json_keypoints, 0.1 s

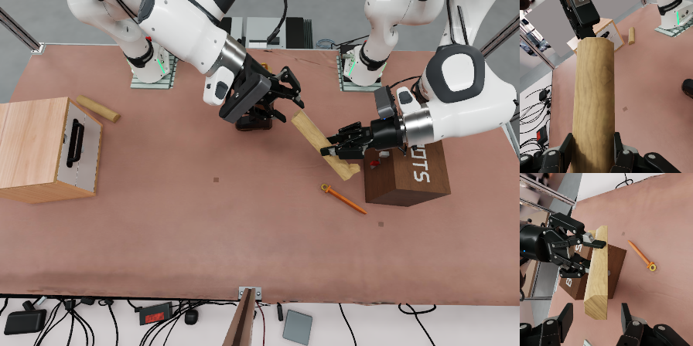R 506 106 450, 14 75 -65, 21 -66 -72, 57. L 571 203 386, 1 -86 -52, -83 28 -49, 46. Camera 836 32 936, -32 -1 -95, -2 100 0
{"right": {"points": [490.1, 16.3, 528.5, 498.3, 131.3, 477.8, 514.5, 80.5, 422.9]}, "left": {"points": [569.2, 305.6, 447.4, 543.8, 211.9, 369.5, 598.0, 193.6, 401.6]}}

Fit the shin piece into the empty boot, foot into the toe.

{"right": {"points": [498.5, 29.5, 520.5, 506.2, 145.1, 471.1, 522.3, 94.7, 415.4]}, "left": {"points": [569.2, 305.6, 447.6, 560.6, 206.2, 379.6, 581.2, 199.2, 391.8]}}
